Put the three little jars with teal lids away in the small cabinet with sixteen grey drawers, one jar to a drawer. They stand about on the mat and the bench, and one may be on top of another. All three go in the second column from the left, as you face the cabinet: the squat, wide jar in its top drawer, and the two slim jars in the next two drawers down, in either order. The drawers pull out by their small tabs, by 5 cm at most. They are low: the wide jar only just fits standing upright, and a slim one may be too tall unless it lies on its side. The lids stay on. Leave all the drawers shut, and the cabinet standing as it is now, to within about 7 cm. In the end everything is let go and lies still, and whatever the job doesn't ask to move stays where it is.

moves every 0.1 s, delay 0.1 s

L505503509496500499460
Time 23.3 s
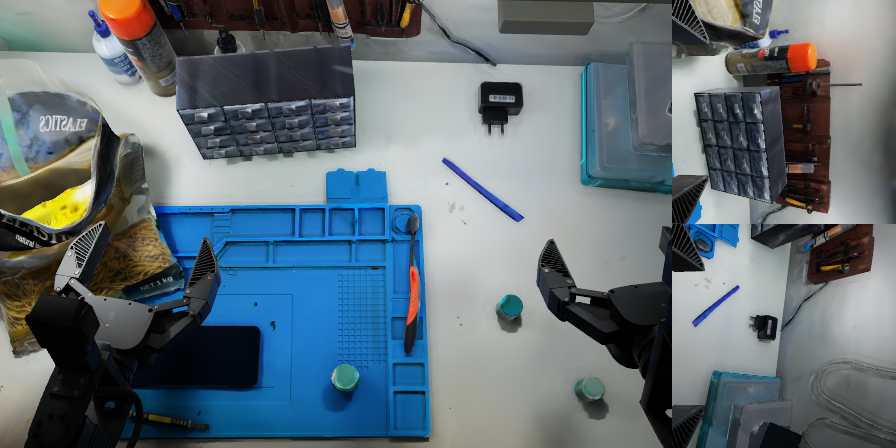C572 R561669302494558581600498509108e586653180 L448672308518529594598498482108e423645165

L510506519492501498460
L516501527494501498460e487525542
L518501530496500500460e486524546
L520507528497499502460
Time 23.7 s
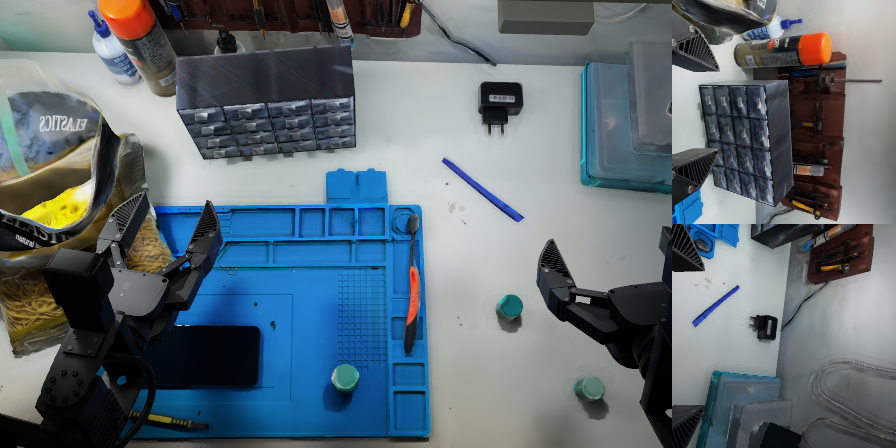C572 R561669302494558581600498509108e586653180 L452675315519538591598494482067e422652175

L522507527498497503466
L523509525500495503479
L523508523502495502492e507512530
L516507514501497500500e497506521
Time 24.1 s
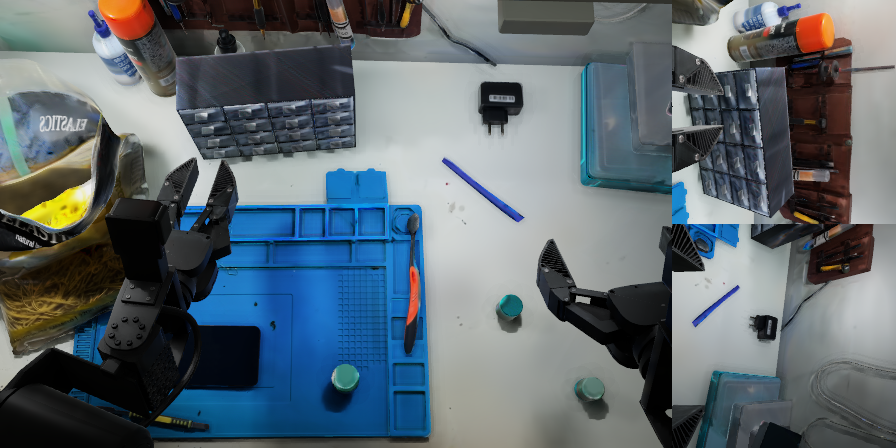C572 R561669302494558581600498509108e586653180 L459679326511540591599498489030e425660188

L512505512501496501500
L510505513502494501500
L514505512502495500500e505505516
L510505509501496501500e497503516
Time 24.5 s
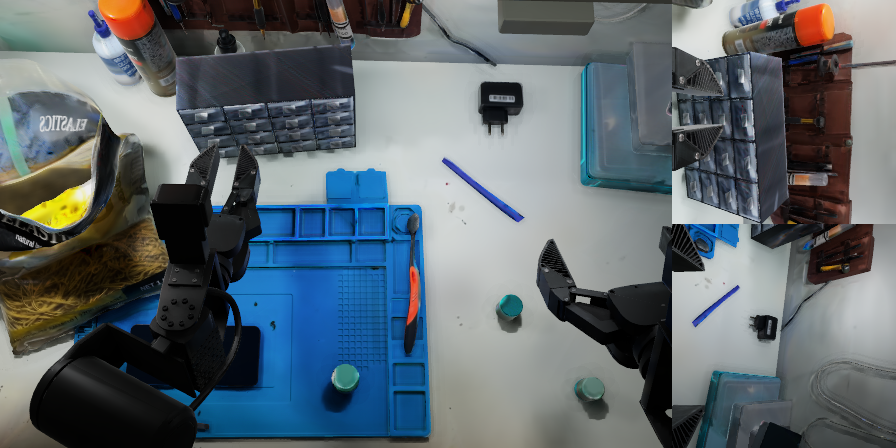C572 R561669302494558581600498509108e586653180 L464681331504539592600499496029e427662195

L507503507
L506502506500498500500
L503502507500496500500
L504502507501495500500e498502514
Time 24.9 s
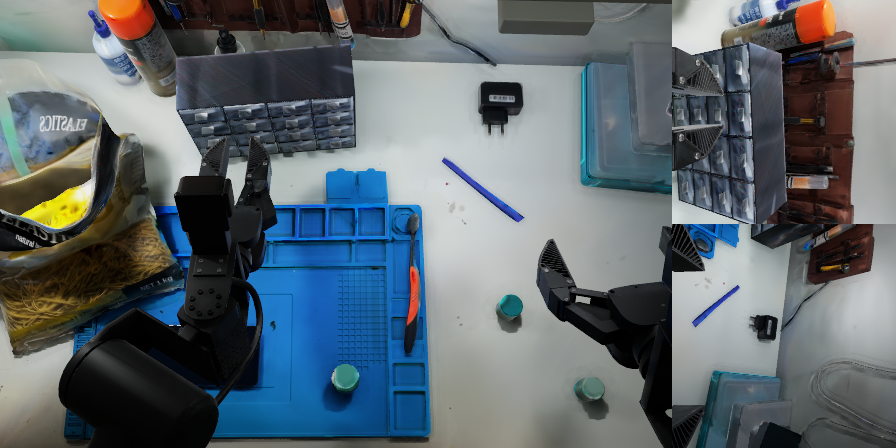C572 R561669302494558581600498509108e586653180 L466682333499538592600501501029e427663199

L504502507501496500500e493501516
L505502508500497500500
L503501505
L502500502e499500504
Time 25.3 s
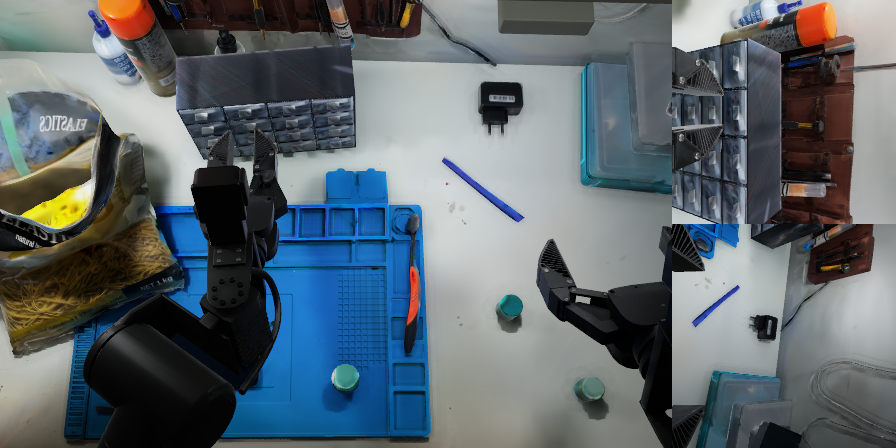C572 R561669302494558581600498509108e586653180 L467683336494537593600500506029e427664204

Le496499503
hold
hold
hold
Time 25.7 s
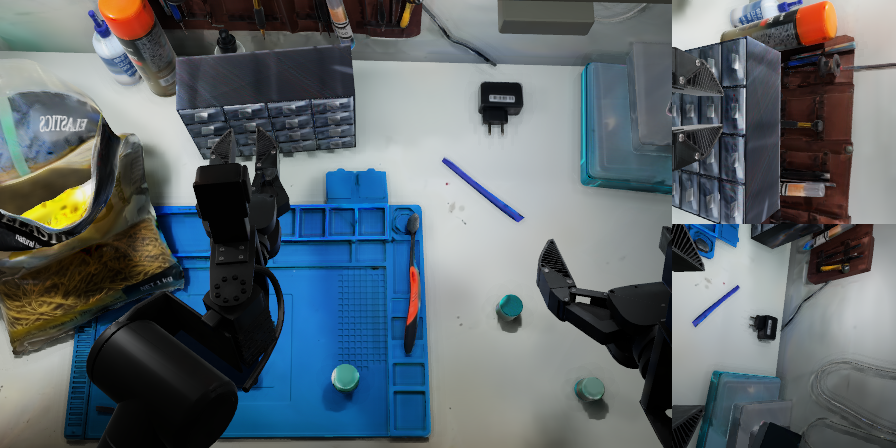C572 R561669302494558581600498509108e586653180 L467683336494538592600500507029e427664205

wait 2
L500501506
L499501512
L499500515
L499499514e492499519
L500500508500499500493e488498515
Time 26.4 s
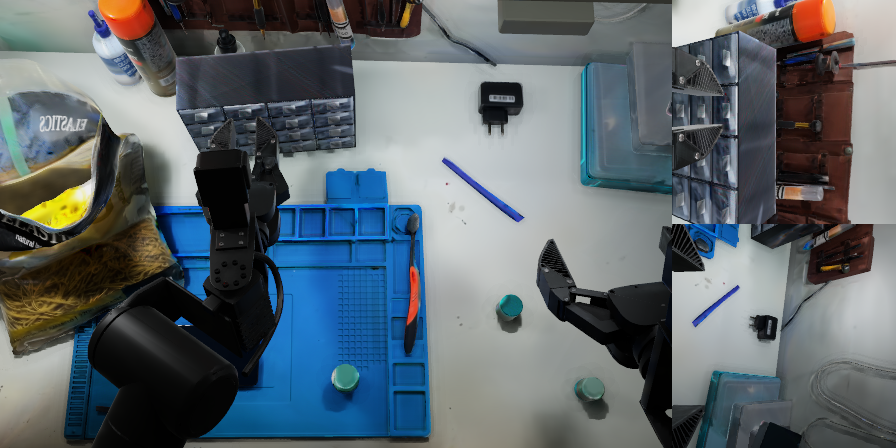C572 R561669302494558581600498509108e586653180 L467684340494538592600500507029e427664208

L499498504501500501493
L501500501500501500482
L500500501500500500486
L500500492500500500490
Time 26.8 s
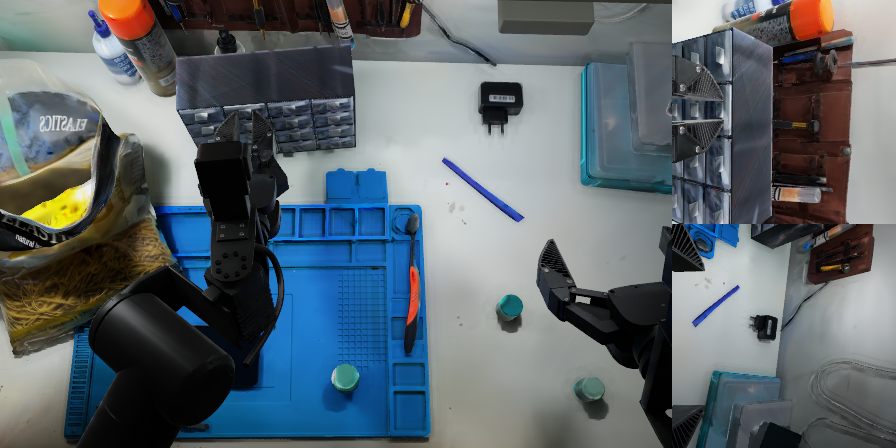C572 R561669302494558581600498509108e586653180 L467683342494537592600500507017e424664211

L501500483500500500495e487496492
L501500479500500500495e485496489
L501500483500500501495
L501501485500500500505
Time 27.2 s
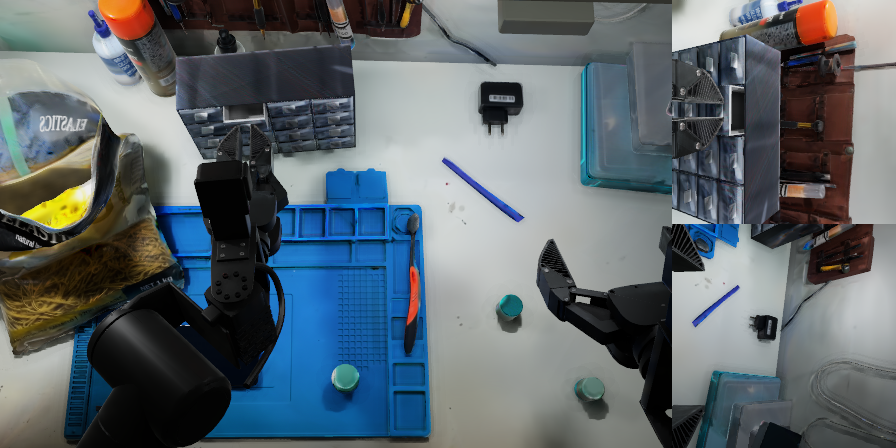C572 R561669302494558581600498509108e586653180 L467683336493537592600500507015e421663209

L501501488
L501501490
L501500492
L501500492
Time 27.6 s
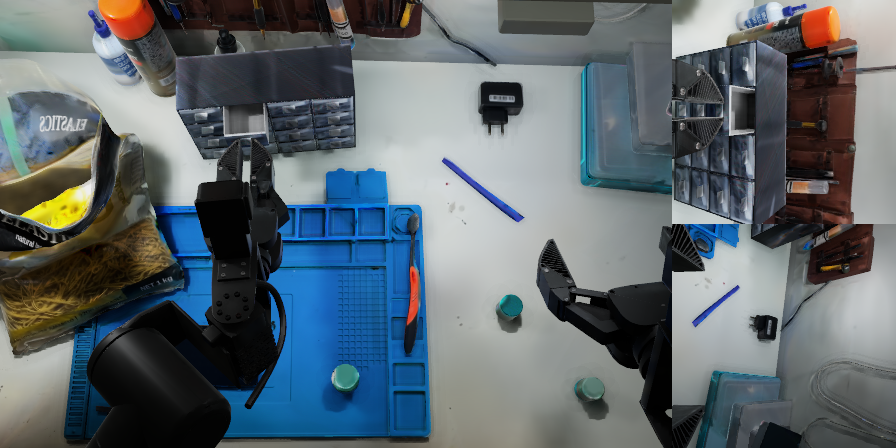C572 R561669302494558581600498509108e586653180 L467683332493537593600500507015e420662205

L501501492
L501501491
L500501494e494498499
L500501497e495498501
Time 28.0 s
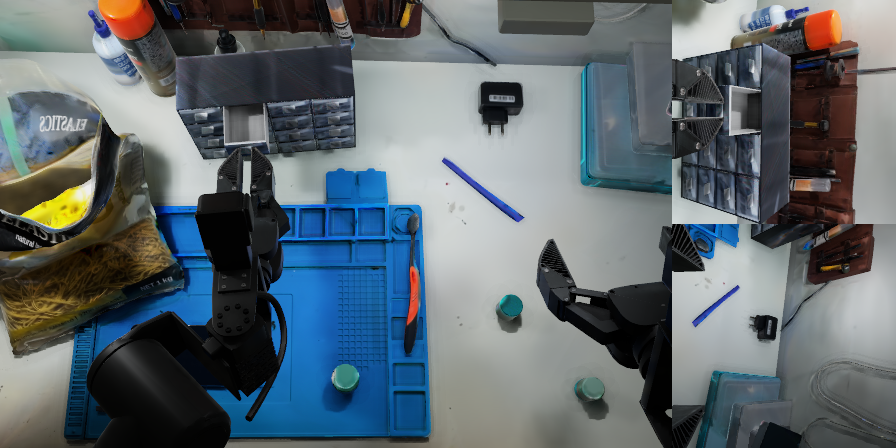C572 R561669302494558581600498509108e586653180 L467683330493537593600500507015e419662203

L500500499500500501514
L500500499500500501510
L501500499500500500507
hold
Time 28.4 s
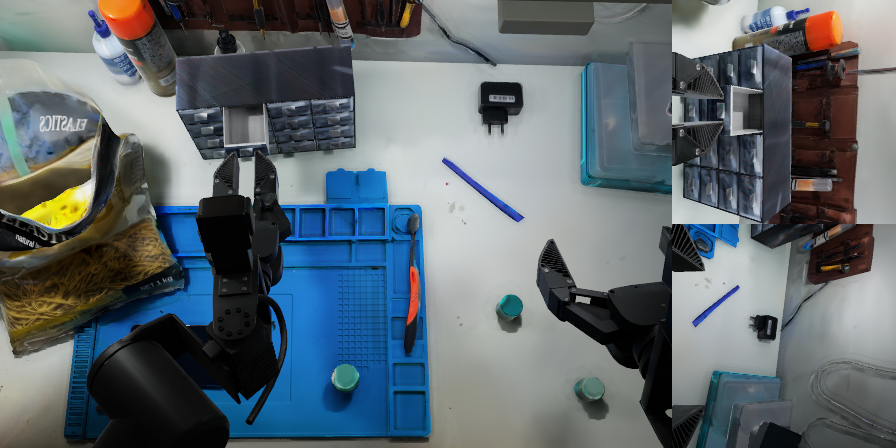C572 R561669302494558581600498509108e586653180 L467684329493537593600500507023e418661204

hold
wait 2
L503502488500502500536
L507503476499504500536
L511508469498505500528
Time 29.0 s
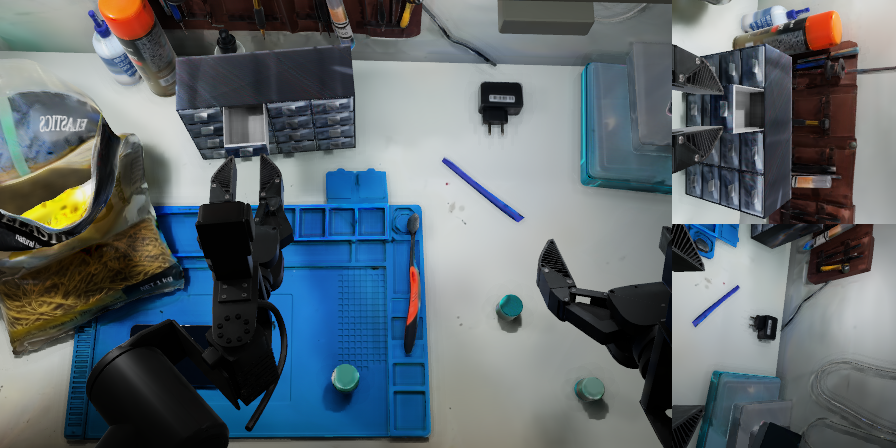C572 R561669302494558581600498509108e586653180 L468684326495537593600500506041e417660202

L512508468499504500511
L513509467500504501500
L514510467500504501500
L514510468499504500500
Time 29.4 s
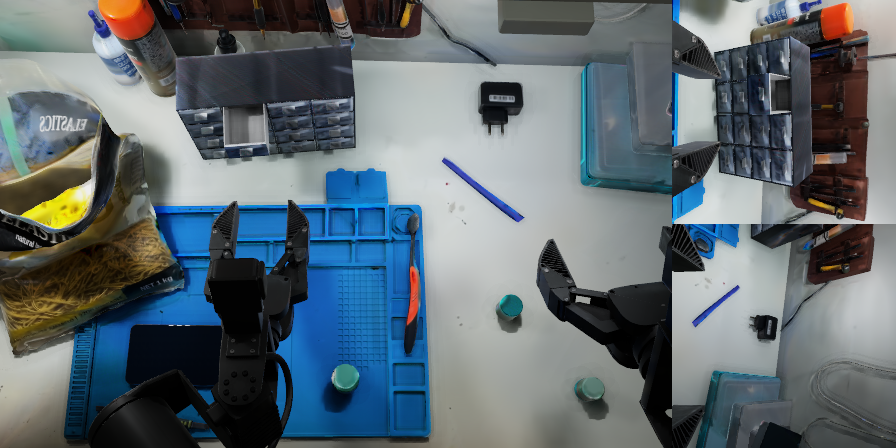C572 R561669302494558581600498509108e586653180 L473686314500537593600501500060e413657194

L514510468499504500500
L514510468499504500500
L514511467498505500500
L513511467498505501500
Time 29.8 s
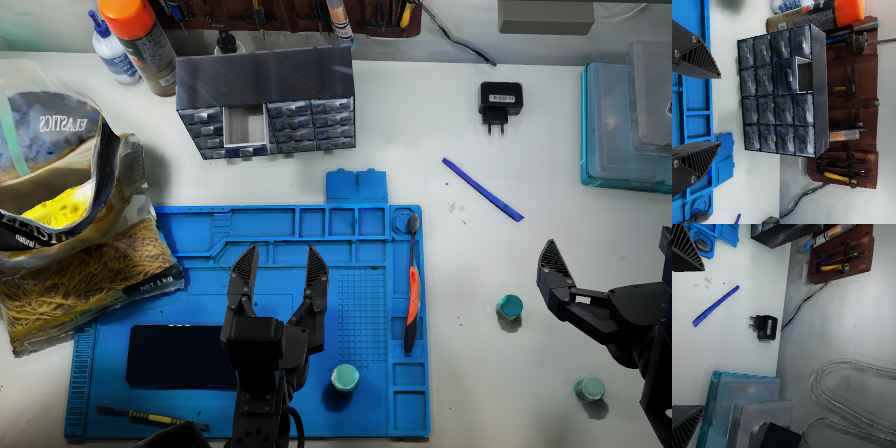C572 R561669302494558581600498509108e586653180 L479690302505538592600500494060e410654188

L513509467499504501500e498491481
L513509467499504500500e499490481
L513511466498504500500
L513510466498505500500
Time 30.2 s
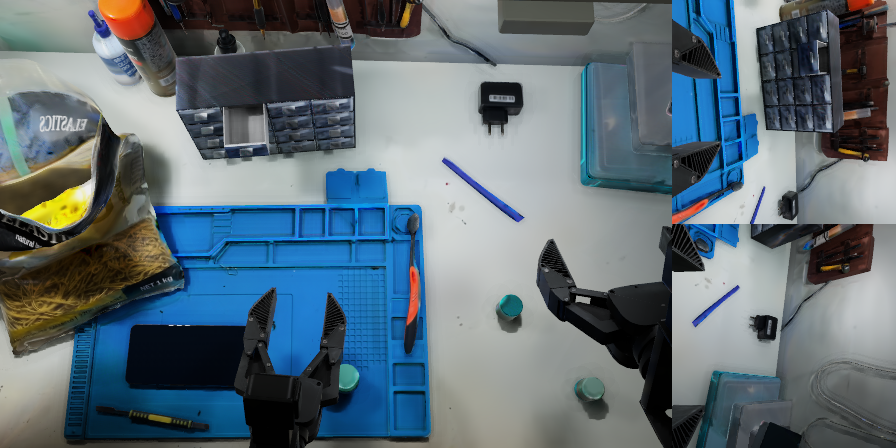C572 R561669302494558581600498509108e586653180 L484692289510539592599501489060e409650181

L513509466498505500500
L512509467497505500500
L511509470497505501500
L507506479498503501500
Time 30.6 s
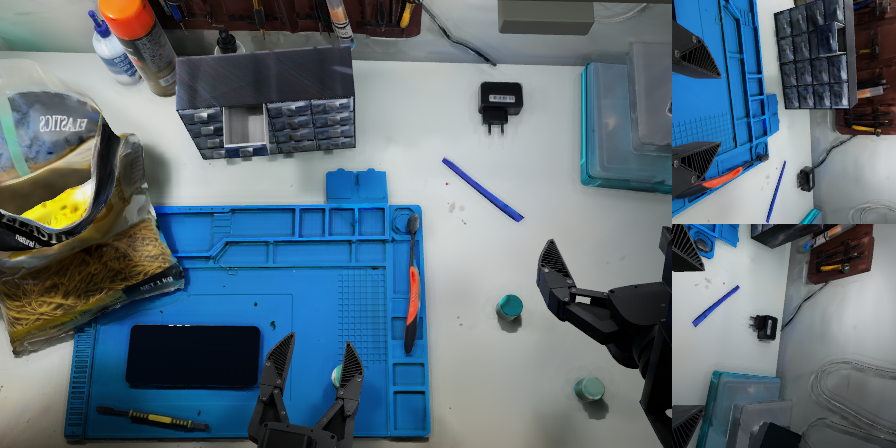C572 R561669302494558581600498509108e586653180 L489695277516541590598500482060e407647177

L506506483498503500500
L506505485498503500500
L505506486498503501500
L505505489
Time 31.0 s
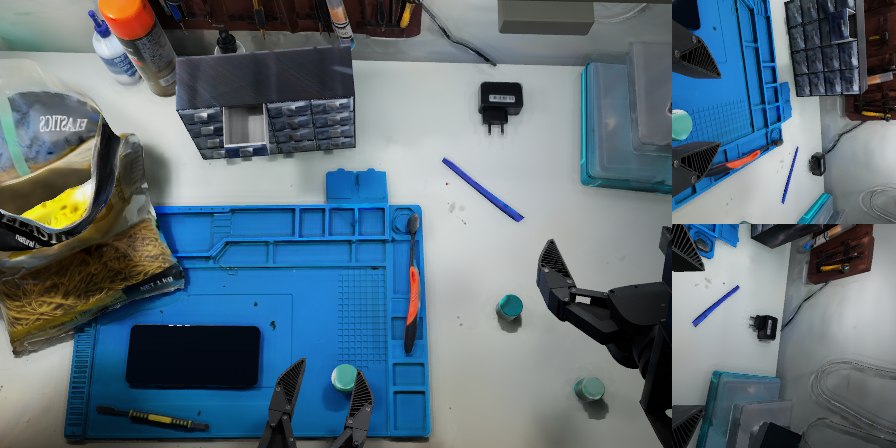C572 R561669302494558581600498509108e586653180 L492697270520543588598500478060e405645176

L504505491499502501500
L502503493
L502504496499502500500
L503506497498502501500
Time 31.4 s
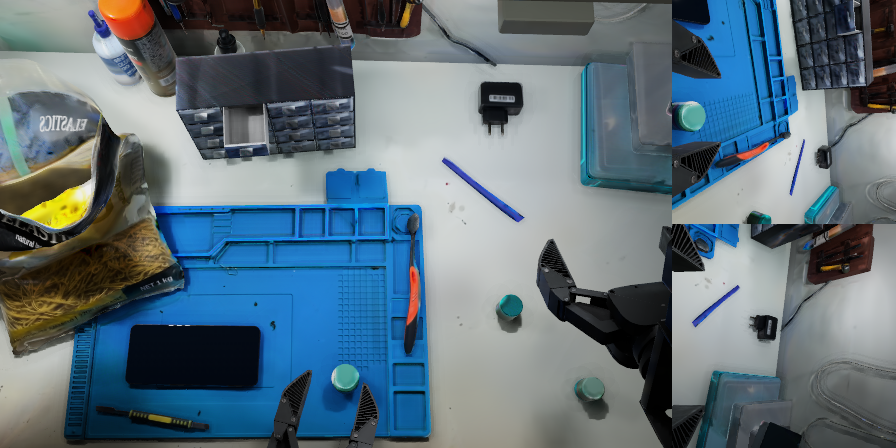C572 R561669302494558581600498509108e586653180 L493698267522545587597500476060e405645175

L503508498498503501500
L503506499
L501504500e502500498
L500502500
